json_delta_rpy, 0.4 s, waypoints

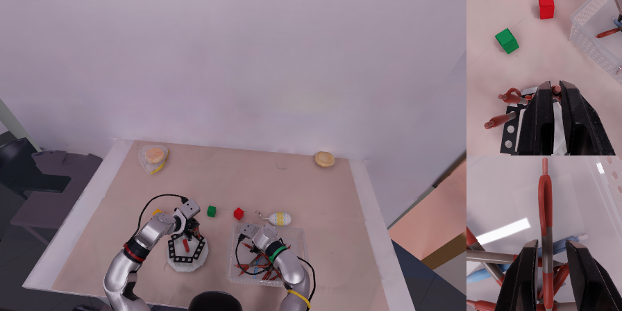R 361 -109 33, 11 14 -98, 85 -52 2, 23. L 373 118 185, 45 -49 -75, -72 -69 2, 7. Camera -46 -31 991, 68 3 -73, 6 -100 1

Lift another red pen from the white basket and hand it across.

{"right": {"position": {"x": -1.2, "y": 4.0, "z": -10.6}, "rotation": {"roll": 0.3, "pitch": 0.3, "yaw": 0.2}}, "left": {"position": {"x": 0.0, "y": -0.9, "z": -1.3}, "rotation": {"roll": -0.6, "pitch": -0.5, "yaw": -0.5}, "grip": 0.00}}
